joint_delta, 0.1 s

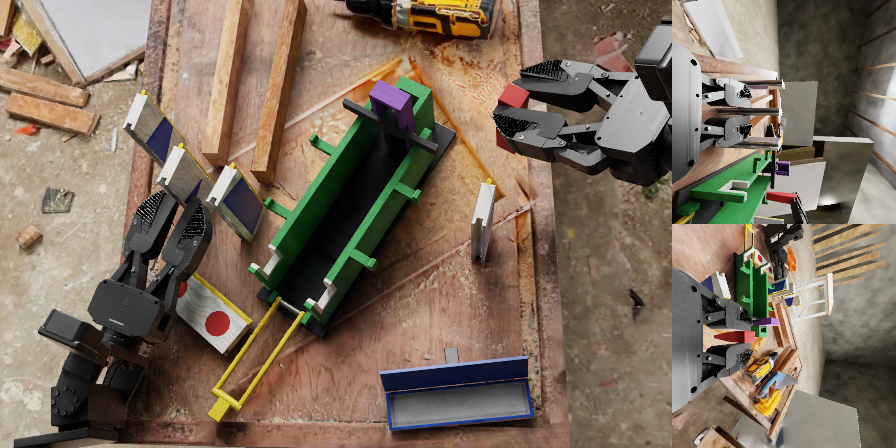R joints -13 -77 46 -114 -59 -2 1, 469 -218 163, 70 57 -42, 63 -77 0, 22. L joints -16 26 -38 -49 38 -42 -30, 531 159 65, 78 -62 0, -62 -78 0, 15. Camera 141 -52 849, 36 5 -93, -29 -94 -17

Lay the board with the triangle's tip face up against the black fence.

R500500500500500500500484 L504507501490502503500485
